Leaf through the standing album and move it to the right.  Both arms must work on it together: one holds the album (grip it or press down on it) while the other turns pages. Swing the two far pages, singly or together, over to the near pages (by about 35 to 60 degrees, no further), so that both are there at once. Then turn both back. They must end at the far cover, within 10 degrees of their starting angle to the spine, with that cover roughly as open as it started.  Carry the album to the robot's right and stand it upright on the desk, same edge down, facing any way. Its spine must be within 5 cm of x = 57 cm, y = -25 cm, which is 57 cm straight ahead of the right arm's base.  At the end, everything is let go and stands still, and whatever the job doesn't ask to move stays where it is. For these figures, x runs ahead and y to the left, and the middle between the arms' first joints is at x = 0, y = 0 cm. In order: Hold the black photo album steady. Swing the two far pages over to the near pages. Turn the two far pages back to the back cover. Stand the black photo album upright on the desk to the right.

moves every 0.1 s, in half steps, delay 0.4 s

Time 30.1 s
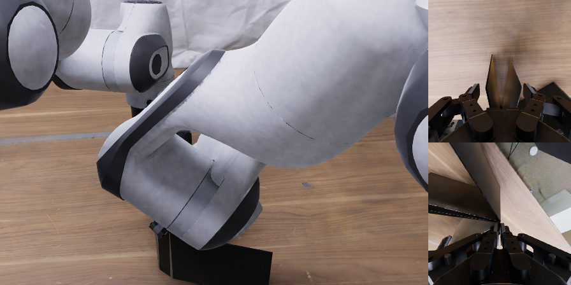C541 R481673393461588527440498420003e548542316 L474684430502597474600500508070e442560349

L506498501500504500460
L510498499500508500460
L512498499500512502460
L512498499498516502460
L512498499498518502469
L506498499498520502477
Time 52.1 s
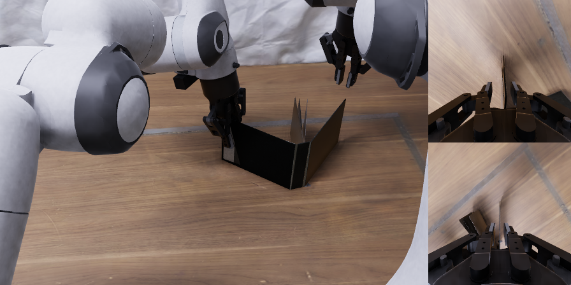C541 R569660479500600500583500445016e563562364 L511688464522596484552502585031e457588367

L500402498
L499396494
L497396492
L497400492
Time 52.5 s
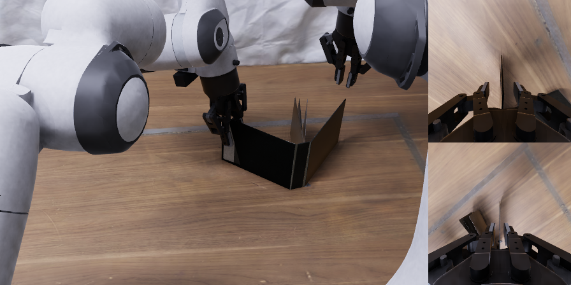C541 R569660479500600500583500445016e563562364 L512686465522596486552501585040e457587367

L497406490
L497420490
L497434490
L497450490
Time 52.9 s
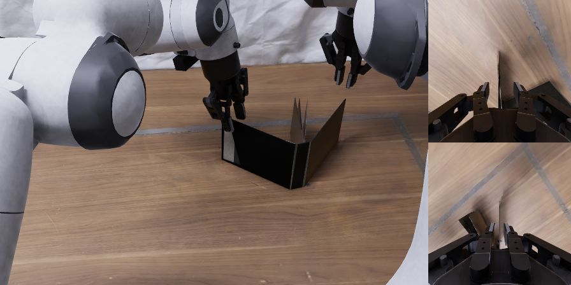C541 R569660478500600499583500445016e563562364 L512677466523596487552500585040e457584366

L497460492
L497464492
L497464492
L497464492
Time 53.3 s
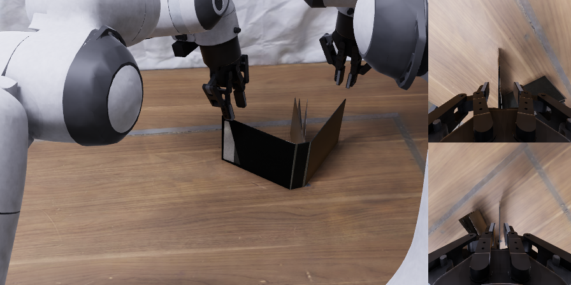C541 R569660478500600499583500444016e563562364 L512669466523596487553499585040e457582364

L499464492
L499466492
L497472492
L497476494
L497478494
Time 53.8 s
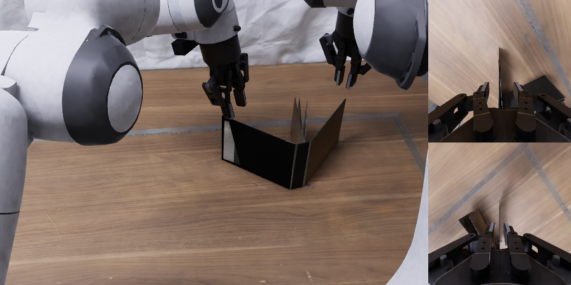C541 R569660478500600499583500444016e563562364 L512668466523596486552500585040e456581364

L497478494
L499478492
L499478492
L499478494
L497482494
L497484494
L497486494
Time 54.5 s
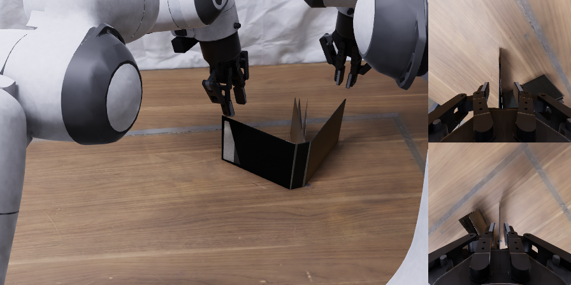C541 R569660478500600499583500444016e563562364 L512667466522596486552500585040e456581364

L499486494
L499486494
L499486494
L498488496
L498490496
L498492496
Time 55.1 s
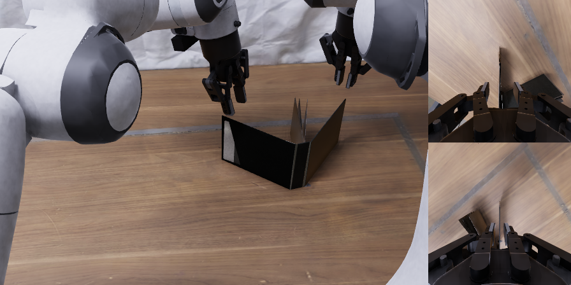C541 R569660478500600499583500444016e563562364 L512666465522596486552500585040e456580364

L498492496
L498492496
L498492496
L498494496
L498496496
L498500496
L498502496
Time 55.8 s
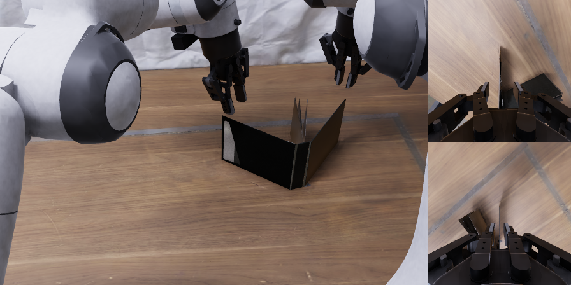C541 R569660478500600500583500444016e563562364 L512665465522596486552500585040e456580363

L498504496
L498504496
L498504496
L498504498
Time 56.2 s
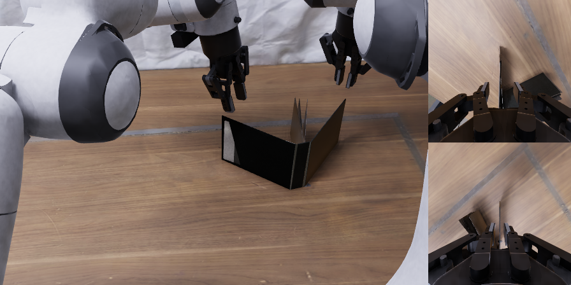C541 R569660479500600500583500444016e563562364 L512664465522597486552500585040e456579363

hold
hold
hold
hold
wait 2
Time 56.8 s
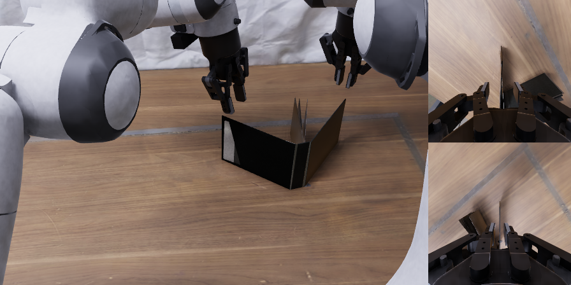C541 R569660479500600500583500444016e563562364 L512664465522596486552501585040e456579363

hold
hold
hold
hold
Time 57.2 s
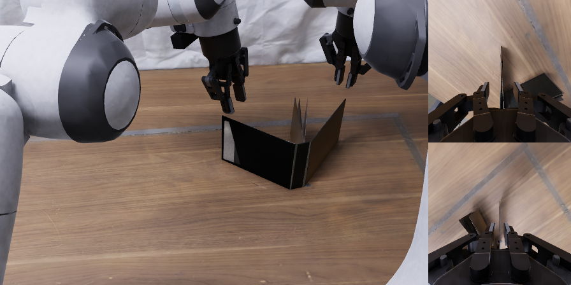C541 R569660479500600500583500444016e563562364 L512664465522596486552501585040e456579363

hold
hold
hold
hold
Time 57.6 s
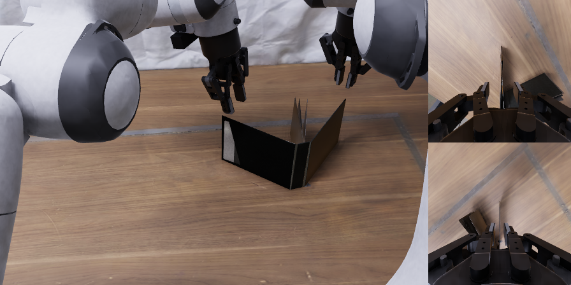C541 R569660479500600500583500445016e563562364 L512664465522597486552500585040e456579363

done
